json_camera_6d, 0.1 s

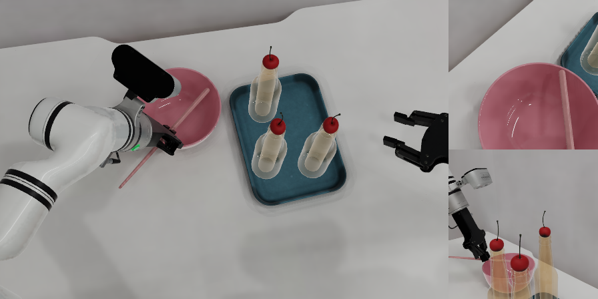R 259 -28 892, -85 -32 43, 46 -84 28, 35. L -94 -27 982, 24 -1 97, 79 59 -19, 6. Camera 1033, 0 -31 -95
{"right": {"position": [0.259, -0.028, 0.892], "rotation": [-0.274, -0.434, -0.859, 0.459, -0.843, 0.280], "gripper": 0.035}, "left": {"position": [-0.094, -0.027, 0.982], "rotation": [0.570, -0.808, -0.151, 0.786, 0.589, -0.188], "gripper": 0.006}}

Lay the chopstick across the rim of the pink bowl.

{"right": {"position": [0.259, -0.028, 0.893], "rotation": [-0.274, -0.434, -0.858, 0.458, -0.843, 0.280], "gripper": 0.034}, "left": {"position": [-0.088, -0.047, 0.987], "rotation": [0.460, -0.874, -0.153, 0.863, 0.481, -0.152], "gripper": 0.000}}
